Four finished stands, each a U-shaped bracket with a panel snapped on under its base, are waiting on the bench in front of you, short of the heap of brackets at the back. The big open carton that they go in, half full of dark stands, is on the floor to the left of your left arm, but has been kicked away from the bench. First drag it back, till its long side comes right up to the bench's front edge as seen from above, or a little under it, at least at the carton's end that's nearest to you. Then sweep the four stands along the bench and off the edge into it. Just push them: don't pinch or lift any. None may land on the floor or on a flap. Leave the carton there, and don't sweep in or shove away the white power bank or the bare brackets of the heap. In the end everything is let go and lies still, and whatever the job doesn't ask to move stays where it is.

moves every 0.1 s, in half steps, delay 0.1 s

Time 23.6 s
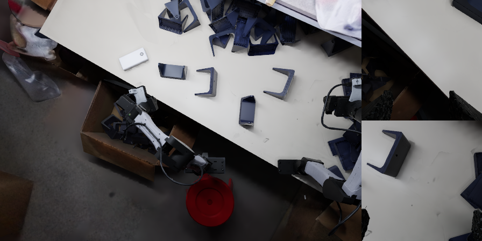C582 R620723290497588547600503501094 L431775302510588546595477522052

L557430544489524513500
L552442546491522513500
L548454551493520511500
L549474555491520509500
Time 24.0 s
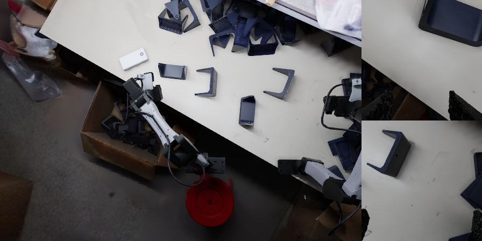C582 R620723290497588547600503501094 L440763313509590544599487508052

L547492557489518507500
L547502559487516508500
L547502561489514509500
L530500537491508505500
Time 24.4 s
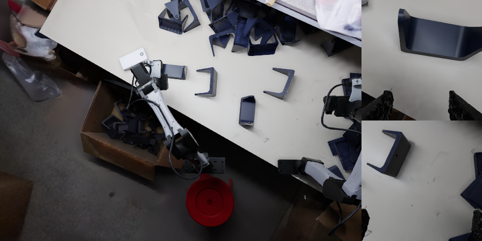C582 R620723290497588547600503501094 L447761325508591541600493497052

L526500531493506505500
L522500530493504505500
L522500534493504505500
L521504524492504503500
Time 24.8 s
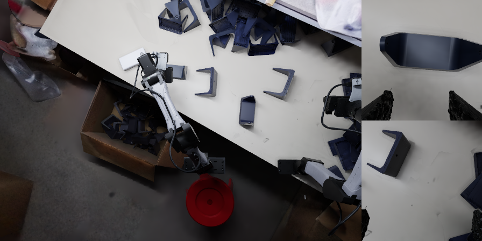C582 R620723290497588547600503501094 L452761332507592540600497491052

L522504518492504501500
L516504512492502501500
L514502513494502501500
L516502512494502501500
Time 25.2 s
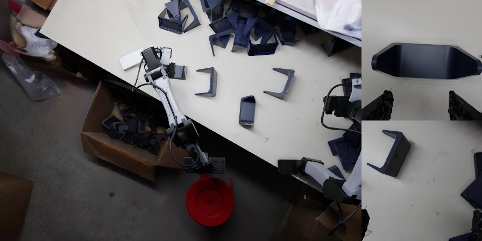C582 R620723290497588547600503501094 L454761337506592539599499488052

L515504510494502501500
L513502511494502501500
L513504509492502501500
L513504509492502501500
